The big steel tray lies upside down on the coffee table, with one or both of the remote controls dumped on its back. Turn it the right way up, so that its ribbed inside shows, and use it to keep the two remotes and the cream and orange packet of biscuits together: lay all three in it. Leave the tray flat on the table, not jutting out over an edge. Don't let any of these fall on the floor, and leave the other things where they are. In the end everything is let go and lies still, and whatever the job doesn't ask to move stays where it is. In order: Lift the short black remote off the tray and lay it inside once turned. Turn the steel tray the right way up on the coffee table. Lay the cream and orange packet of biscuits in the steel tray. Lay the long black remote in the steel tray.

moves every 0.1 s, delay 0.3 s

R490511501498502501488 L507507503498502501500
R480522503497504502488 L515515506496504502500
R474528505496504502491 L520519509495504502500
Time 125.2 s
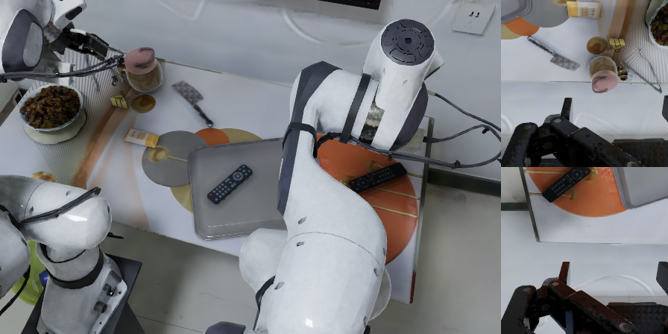C555 R564687421511587547403499525088e512645280 L414688459510587547402499522088e390645311

R477526505496504502500 L518516509496503502500
R477525505496505502500 L516515507495504502500
R476525505496505502500 L517516507495504502500
R476526504497504502500 L518516509495504501500
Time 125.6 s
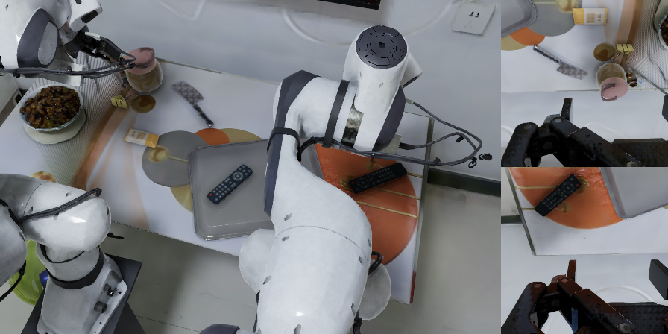C555 R556696422511590542405498530076e511645281 L420694461510590542404498527088e390640316

R476526505497504502500 L518516508496504502500
R476526505496504502500 L517515508496504502500
R476526505496505502500 L518516508496504502500
R477525505496505502500 L518517508495504502500
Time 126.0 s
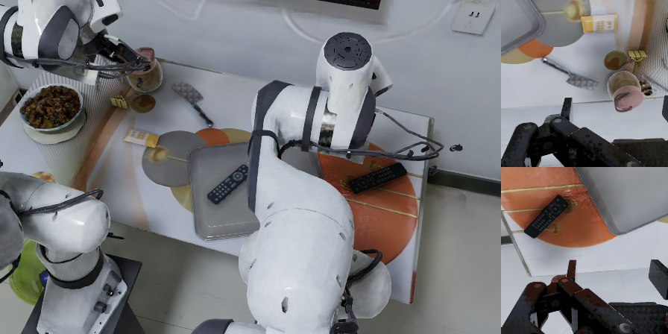C555 R545708423511593536407496537076e511641284 L428702464510594534406497534088e390632327

R476526504496504501500 L518517508495504502500
R475526505496504502500 L517515508495504502500
R476526505497504502500 L517516508496504501500
R477526505497504502500 L518516508496504501500
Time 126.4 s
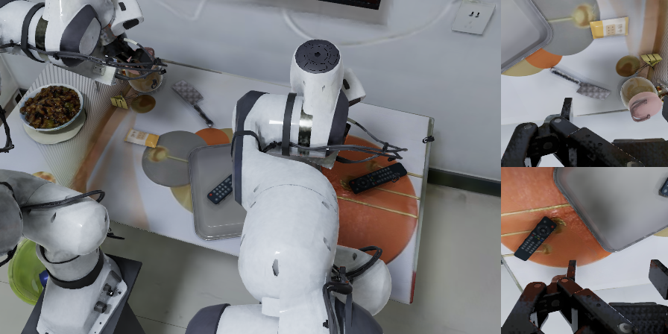C555 R537718425510595529410497543076e512637289 L434708467508596528408497539088e392626336

R476526504496505502500 L518517508495504502500
R476526505496505502500 L518516508495504502500
R476525506496504502500 L518516508495504502500
R476526505497504502500 L517516508495504502500
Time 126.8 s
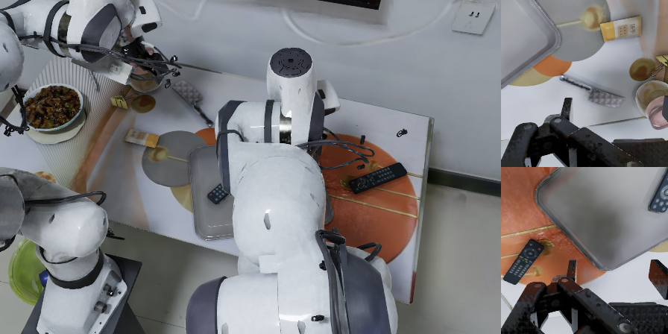C555 R527729426509597523413497549076e513631298 L441716469507597521411497545088e396622347

R475526504496504503500 L517516508495504502500
R475526504496504502500 L518516508495504502500
R476525505496505502500 L517516507496504502500
R477526505497505502500 L518516507495504502500
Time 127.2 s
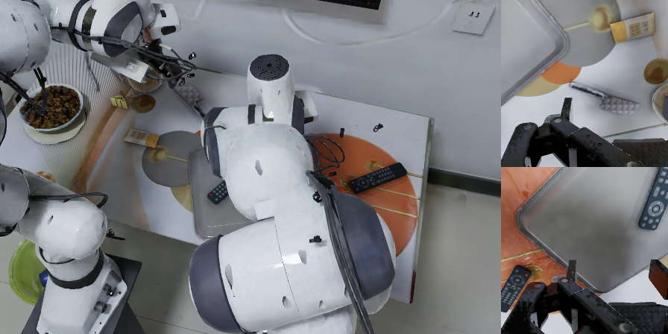C555 R516741428507598516417497555076e514624312 L449724473505599513414498551088e402618361

R477526505497504502500 L518517507495504502500
R476526505496504502500 L518517508495504502500
R477525505496504502500 L517516508495503502500
R479523506496504502500 L515514507495503502500
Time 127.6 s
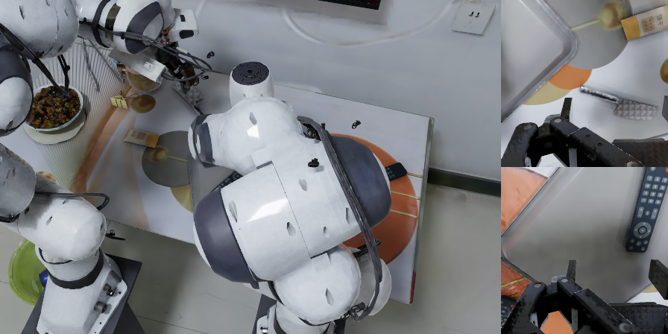C555 R507751429505599511420498560076e515620325 L456730475502600507417498556088e407618371

R487515504498503501500 L510509505497502501500
R489512503499502500500 L504503501
R490511501499502500500
R488513502498502501500
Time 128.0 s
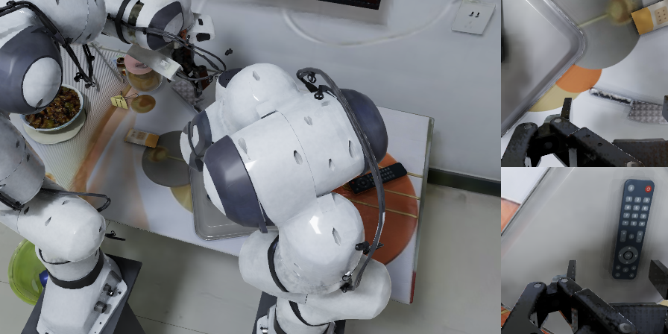C555 R498761430502600505424499565076e517619342 L462736478500600500420499560088e414619381

R492510504
R494508503499501501500
R494507500
R494506501499501500500
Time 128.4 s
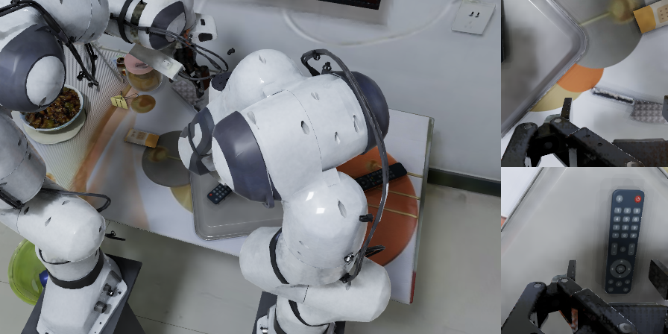C555 R494765431502600502426500567076e519619350 L463736478500600500420500560088e414619382

R495505502
R494505502499501501500
R496505501
R497503500
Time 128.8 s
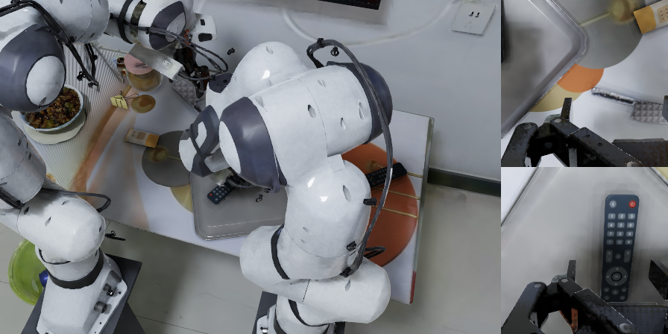C555 R491768431501600501427500568076e521620355 L463737478500600500420500560088e414619382

hold
hold
hold
R498514503
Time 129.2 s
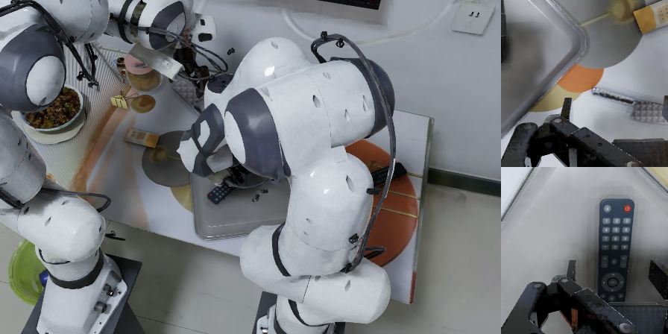C555 R490769432500600500428500569076e523621360 L463737478500600500420500560088e414619382

R497527505
R498524505
R502511504
R500502501
R499504497499500499460
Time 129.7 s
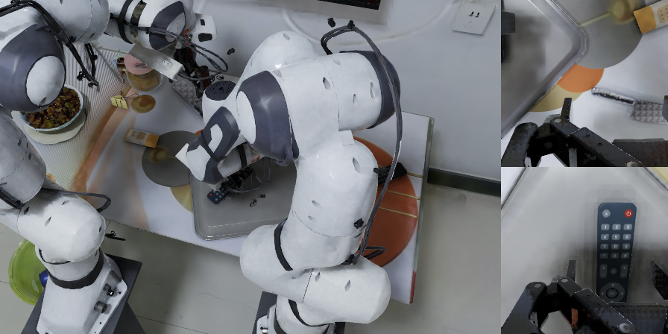C555 R489776432500600500428500569076e526623366 L463737478500600500420500560088e414619382

R501504500499500500460
R501500502500500500460
R500500500500500500460
R500500499500500500460
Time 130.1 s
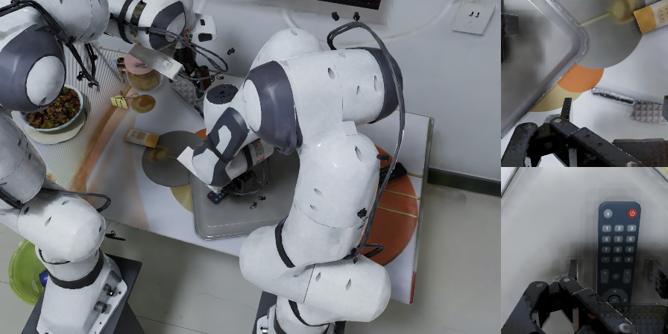C555 R489778433500600500428500569068e528624371 L463737478500600500420500560088e414619382

R500500499500500500460
R500500499500500500462
R500500499500500500462
R500500500500500500462
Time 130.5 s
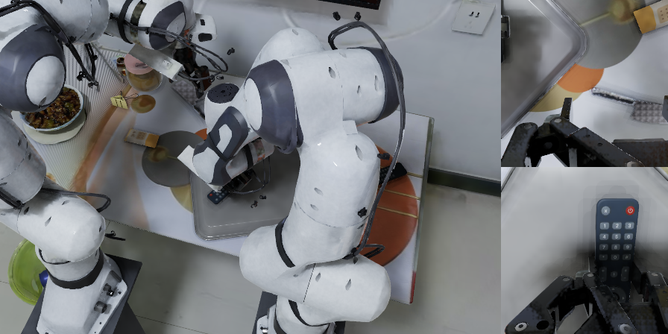C555 R489778433500600500428500569038e528624371 L463737478500600500420500560088e414619382

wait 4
R500476500
R500452500
R501461497
R497489495
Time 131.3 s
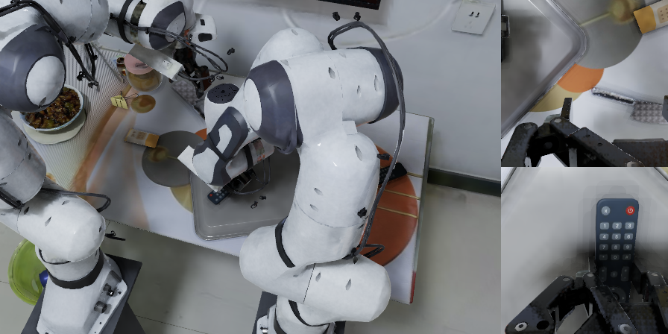C555 R489777433500600500428500569037e527624369 L463737478500600500420500560088e414619382

R501509500
R504504504
R500498501
R499499499
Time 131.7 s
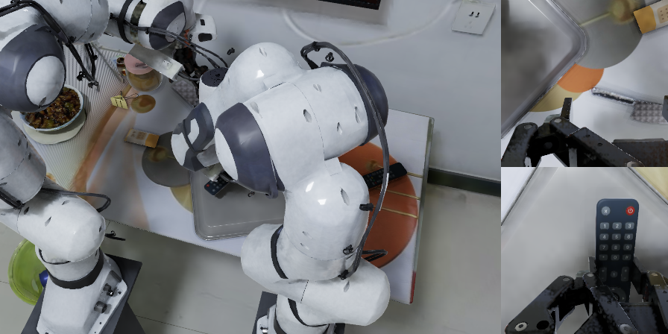C555 R489766432500600500428500569037e519620353 L463737478500600500420500560088e414619382

hold
hold
hold
hold
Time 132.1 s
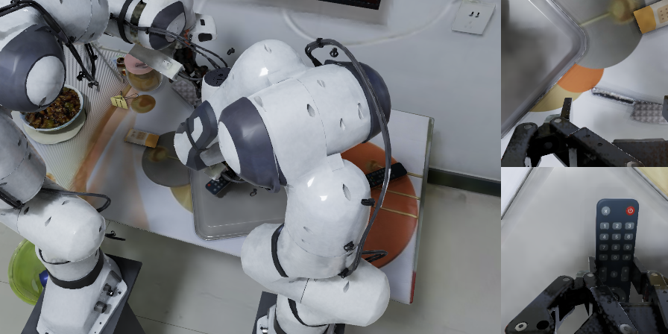C555 R489766433500600500428500569037e520620355 L463737478500600500420500560088e414619382

hold
R514498500501500502490 L512506500
R529496500501500505490 L524511499
R538495499502500506490 L532516499
R534495499502500506490 L530515500
R531495499502500506490 L527512500
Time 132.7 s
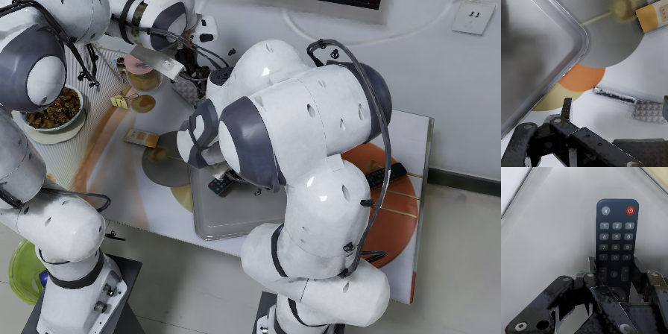C555 R493766433498600500428498569037e520620354 L465738478500600500420500560088e415619383

R533495499501500506490 L528512499
R533495499501500506490 L530514499
R533494499502499506490 L529515500
R533494499502499506490 L529514500
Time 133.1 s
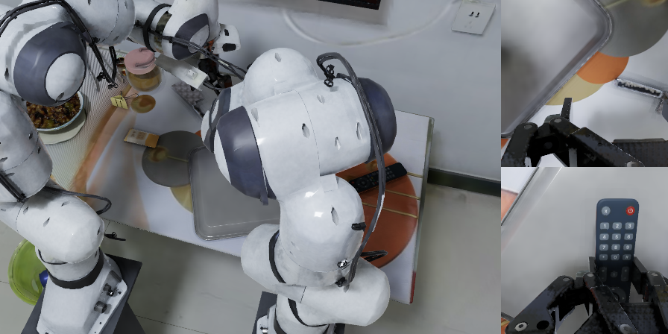C555 R509764433490599503429491569037e520619348 L477744477500600500420500560088e421621389

R533495498501500506490 L529513500
R532495499501500507490 L529513500
R533494500502500507490 L528514500
R533494501502500507490 L528514500
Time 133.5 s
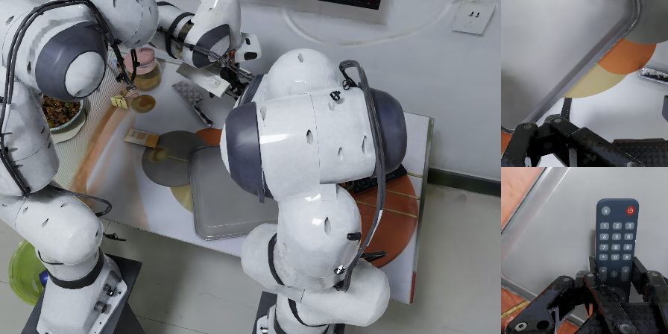C555 R523762433482598505429483569037e522618346 L489749476500600500420500560088e427624394

R532495500501499506490 L529514500
R532496500501499506490 L529514500500501500500
R532496498502500506490 L530514500
R532497495502500507490 L531515500
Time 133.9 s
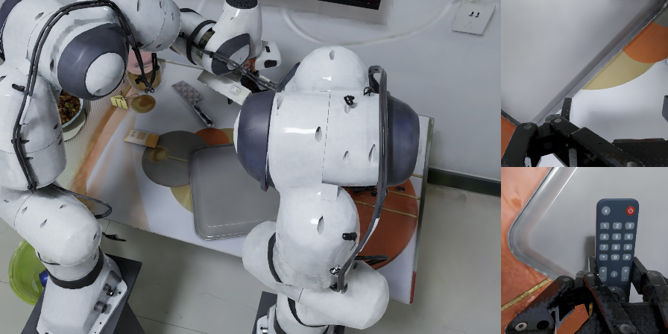C555 R538760433473596507431476569037e526618347 L501755476500600500420500560088e434628399

R527498494501500507490 L528513499
R526500490501499507490 L529514499
R526502486502499506490 L530514500
R524502485502500506490 L528514500
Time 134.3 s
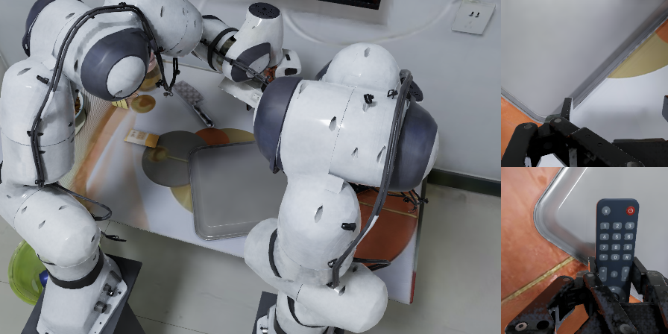C555 R553759431464593509435467568037e532618349 L515762475501600499421501561088e442634404

R521504483502500506490 L527514500
R518506480502499506490 L527513500
R519507477502500506490 L529513499
R518506476502500506490 L529514498
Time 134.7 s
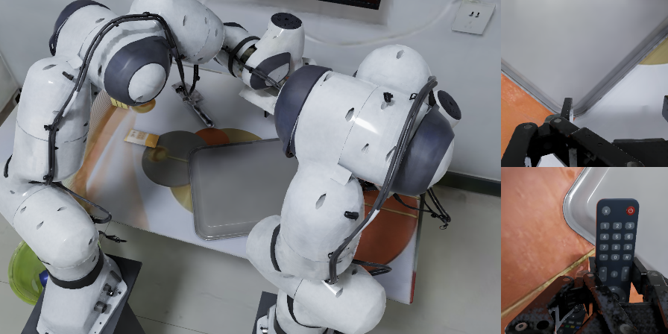C555 R564760424456589511437461567037e538619351 L526767474501600500421501561088e449640408

R517507476502499506490 L527513500
R516507475501500506490 L525513500
R510504485501500504490 L517509500
R507502490501499503490 L506503500
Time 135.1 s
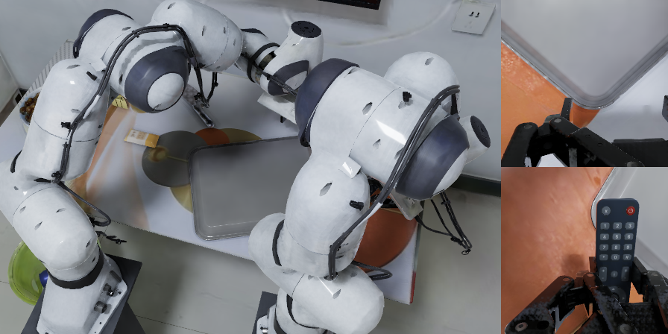C555 R571763415450585513440455566037e543620352 L537772474501600500421501561088e455646410

R506502490501499503490
R509504487501500503490
R508503489
R504501494501499502490
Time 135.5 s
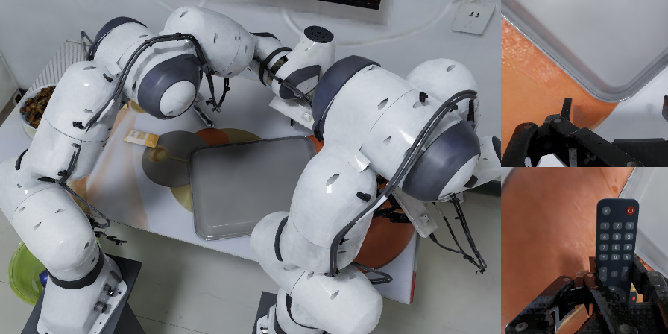C555 R575766408445582514443451566037e547621353 L542775474501600500421501561088e459651411

R503500495
R504501495
R503501495500500502490
R502500496
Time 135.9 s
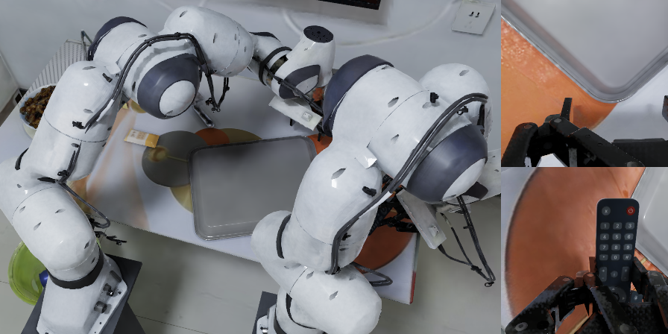C555 R578767403443581514444449565037e551622354 L542775474500600500421500561088e458651411

R504501495
R502500497
hold
R499498501
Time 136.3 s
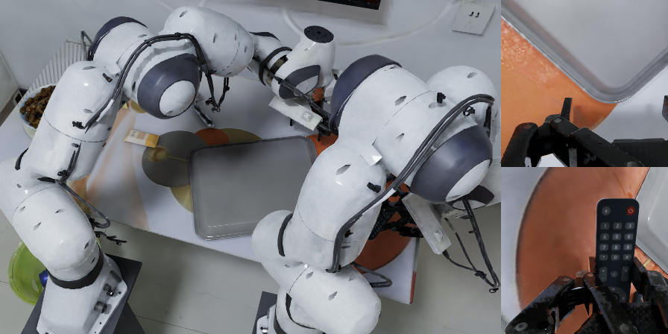C555 R580768401441580514445448565037e553623355 L542775474500600500420500561088e459651411

R499498501
hold
hold
hold
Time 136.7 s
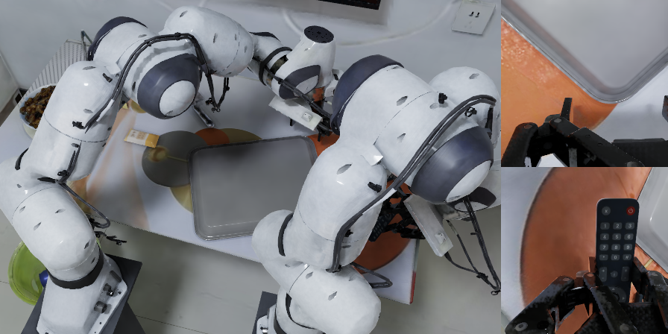C555 R580768400441579514445448565037e553623355 L542775474500600500420500561088e459651411

hold
L500515501
L499530501
L498533500
L496523498
L493506493
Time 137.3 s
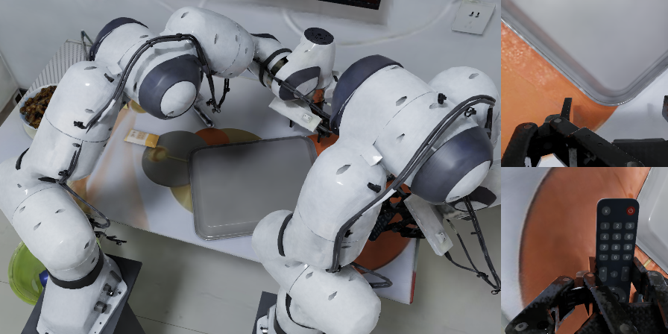C555 R580768401441579514445447565037e553623354 L542778473500600499421500561088e459652412

L491501489
L492498485501502500500
L492498483501503500500
L493499480500504500500
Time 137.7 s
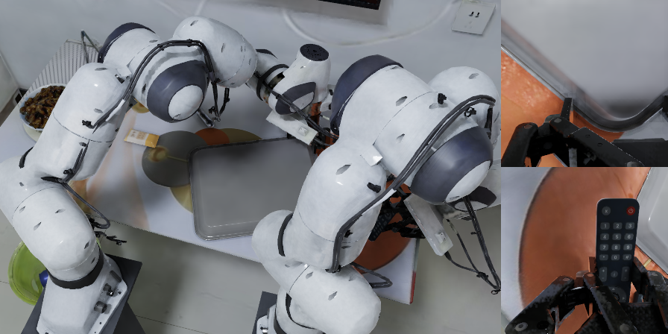C555 R580768401441579514445447565037e553623354 L540787472500600499421500561088e461655413

L493500479500505500500
L493500479500505500500
L493501479500505500500
L493501479499505500500
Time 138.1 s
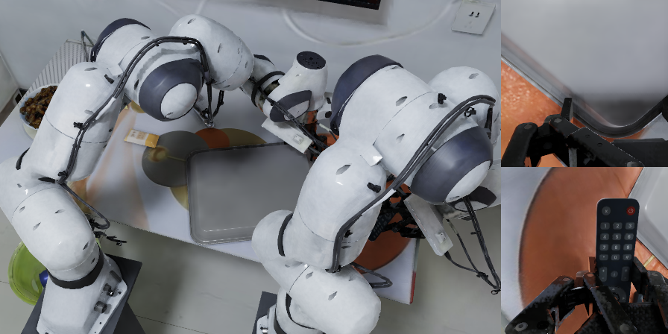C555 R580768401441579514445447565037e553623354 L538786465500600500424500565088e459651410

L493501479500505500500
L493501479500505500500
L493501478500505500500
L493502479499505500500
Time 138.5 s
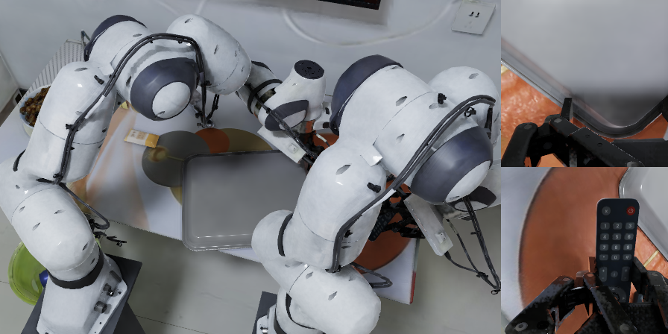C555 R580768401441579515445447565037e553623354 L536786457500600500429500570088e458647408

L492502479500506500500
L492501479500506500500
L500500500500500500500
L500500500500500500500
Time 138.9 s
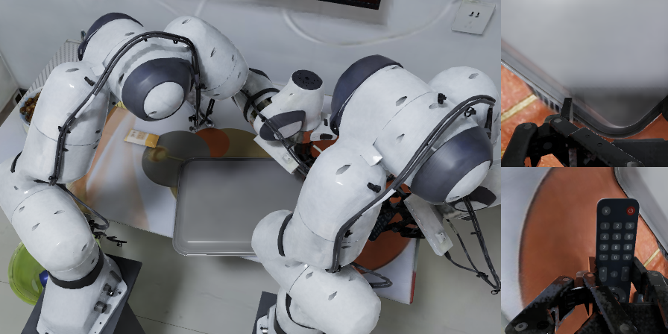C555 R580768401441579515445447565038e553623354 L534785449500600500434500575088e457644405

L500503505
L500502500
L501499503
hold
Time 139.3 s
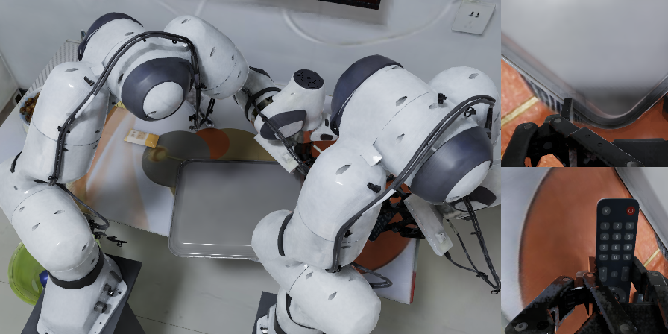C555 R580768401441579515445447565038e553623354 L534786448499600500437499577088e457644405

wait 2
L498500495500501500500
L498500489500502500500
L499499485500503499500
L499498486500503499500
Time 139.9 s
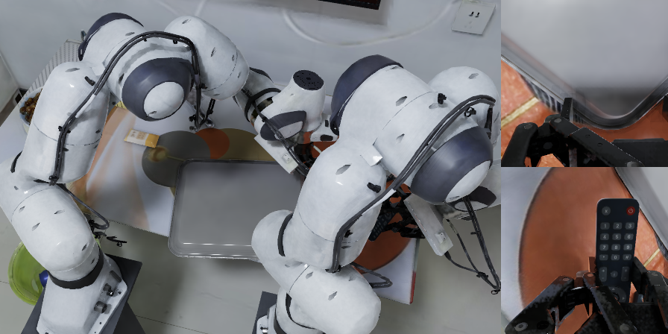C555 R580768401441579515445447565038e553623354 L534786449499600500437499578088e456644405

L498499487500503500500
L498499486500503500500
L498499485500503500500
L498500485500502499500
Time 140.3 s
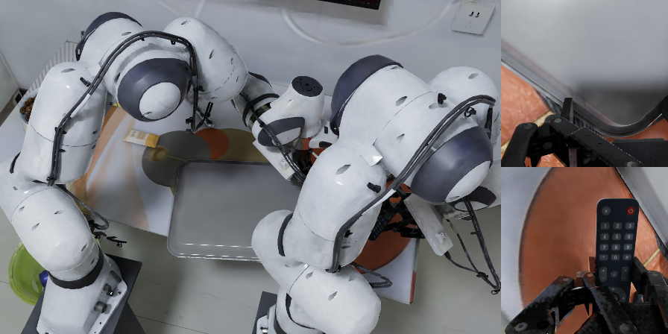C555 R580768401441579515445447565038e553623354 L534785443499600500441500581088e456642403

L498501486500502499500
L498501485500503500500
L497500484500503500500
L498500484500503500500
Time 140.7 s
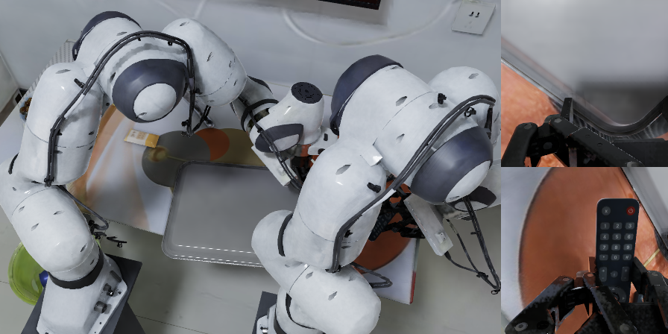C555 R580768401441579515445447565038e553623354 L533785439500600500444500583088e455641401

L497501485
L498501485500502500500
L498499490
L499496495
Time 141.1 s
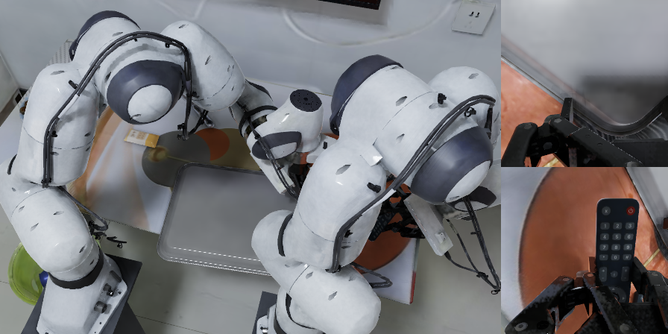C555 R580768401441579515445447565038e553623354 L533785433500600500447500585088e455639399

L500475500
L501455500
L499464499
L498491498
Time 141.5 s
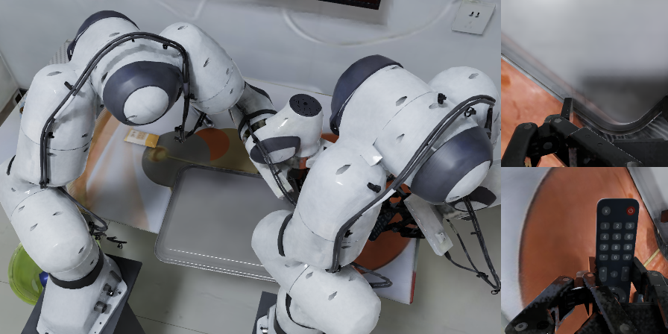C555 R580768401441579515445447565038e553623354 L533783430500600501449500586088e453638398

L500510499
L502504501
L501496501
L500498499
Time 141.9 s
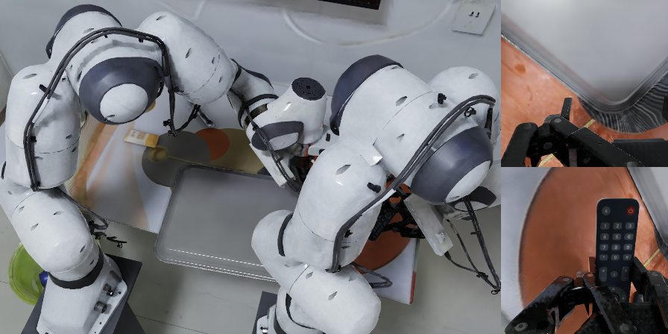C555 R580768401441579515445447565038e553623354 L532774430500600500449500586088e448633394

hold
hold
hold
hold
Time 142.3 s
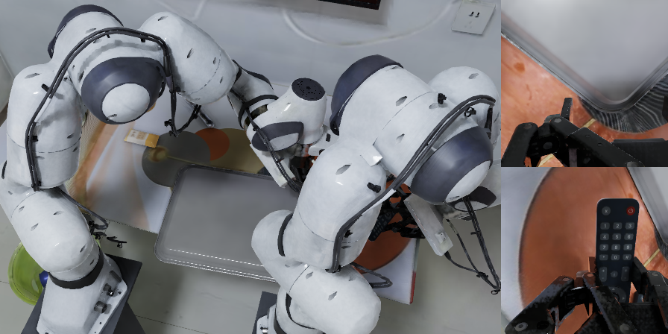C555 R580768401441579515445447565038e553623354 L533773430500600500449500586088e449633395

L485499499505503500474
L470497497510505501474
L462495495512504501476
L465494496512504501486
L466496499512505501500
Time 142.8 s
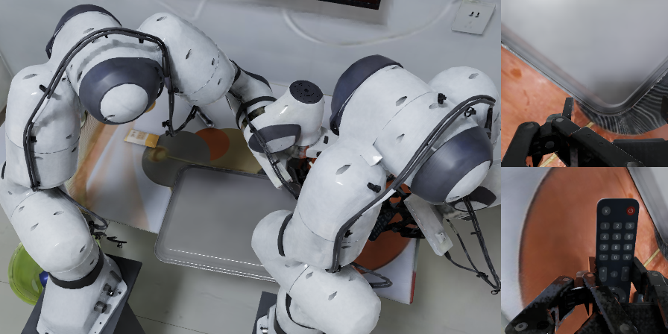C555 R580768401441579515445447565038e553623354 L529773430500600504451496587080e447632393

L466496497512505501500
L466494496512505501500
L466494497512505501500
L467495498512504501500
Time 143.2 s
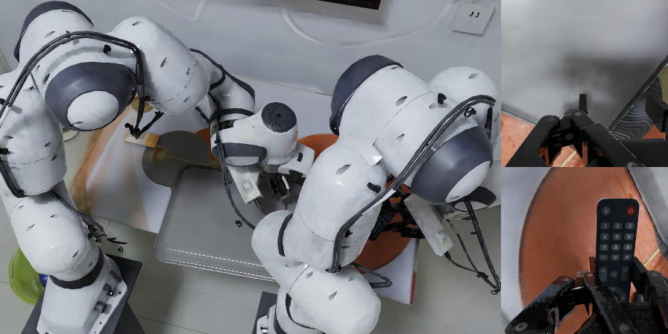C555 R580768401441579515445447565038e553623354 L514771428499598521458480589061e439626386

L467495497512505501500
L467495495513505501500
L469495494512504500500
L471495490513505501500
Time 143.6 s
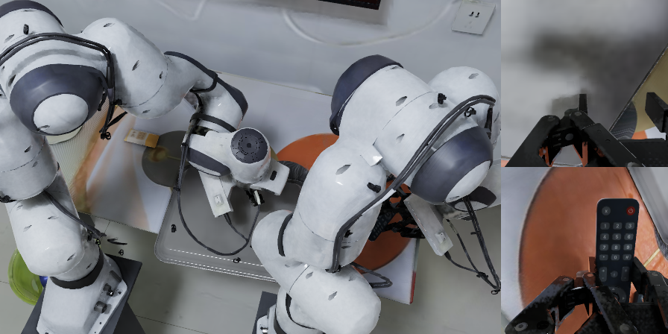C555 R580768401441579515445447565038e553623354 L500769427499593537465465587061e430622381

L473494485514506501500
L481495486511505500500
L485495483511505500500
L485496479513505502500
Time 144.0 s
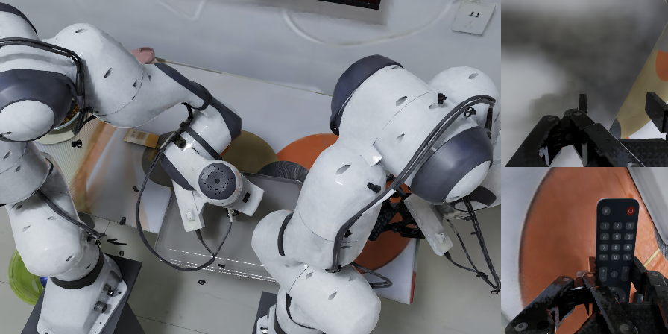C555 R580768401441579515445447565038e553623354 L487768423501585553473449581061e422619376

L488496478512504501500
L494495476511504500500
L497496475511504501500
L496497470512505501500
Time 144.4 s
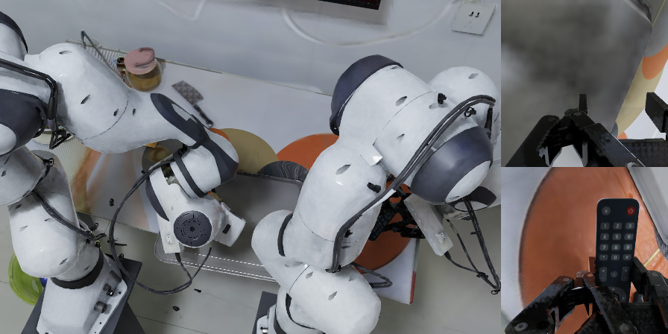C555 R580768401441579515445447565038e553623354 L480766415504574567480435573061e417618370

L498498468512504501500
L499498471511503501500
L502498467511504501500
L500498465512505501500
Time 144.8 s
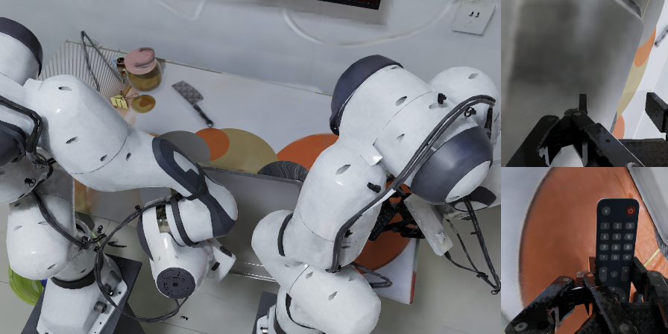C555 R580768401441579515445447565038e553623354 L478765403508563577486424563061e420619365

L500497467512505501500
L501498467511504501500
L501500466512504501500
L502503467514505501500
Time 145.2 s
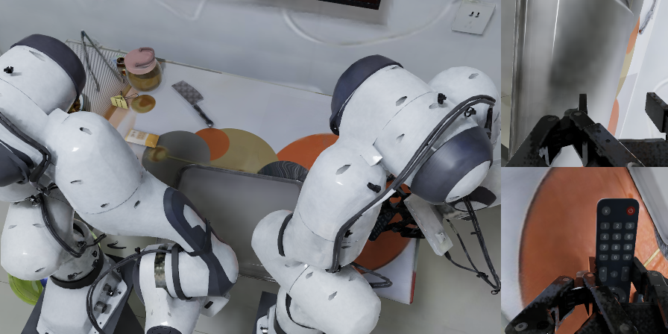C555 R580768401441579515445447565038e553623354 L478764390513550586492414551061e430621360

L502504473511505500500
L504515482512504500500
L507521489512504501500
L506524490511504501500
